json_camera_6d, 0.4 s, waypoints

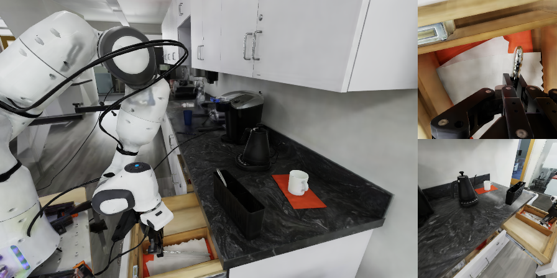R -170 396 709, 11 92 37, -6 -36 93, 9. Camera 724, 1 -93 -36
{"arm": {"position": [-0.170, 0.396, 0.709], "rotation": [-0.992, 0.125, -0.020, -0.064, -0.363, 0.929], "gripper": 0.009}}

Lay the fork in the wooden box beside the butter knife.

{"arm": {"position": [-0.152, 0.331, 0.687], "rotation": [-0.999, 0.042, 0.011, -0.006, -0.396, 0.918], "gripper": 0.062}}
